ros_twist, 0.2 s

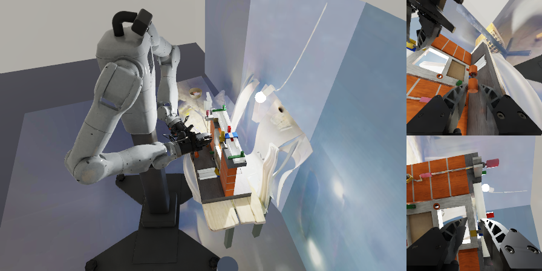R 299 -53 242, 89 45 -1, 9 -15 99, 29. L 219 37 90, 61 -71 -36, -61 -12 -79, 19. Camera 272 -894 1058, -1 73 -69, 100 1 0

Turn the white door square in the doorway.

right_twist: {linear: {x: 0.009, y: 0.031, z: -0.030}, angular: {x: -0.63, y: -0.38, z: -0.09}}
right_gripper: {position: 0.029}
left_twist: {linear: {x: 0.002, y: 0.000, z: -0.001}, angular: {x: 0.00, y: 0.00, z: 0.00}}
left_gripper: {position: 0.000}
